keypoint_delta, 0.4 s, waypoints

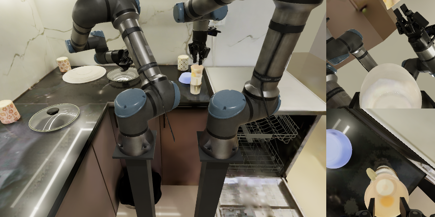R 182 387 1001, 0 100 0, 60 0 -80, 38. L -140 333 994, 86 -22 -47, 26 -59 77, 81. Camera 579, -1 57 82, 100 3 0

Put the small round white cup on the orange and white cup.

R500500500503500497498499504 L571455506457457503504398553
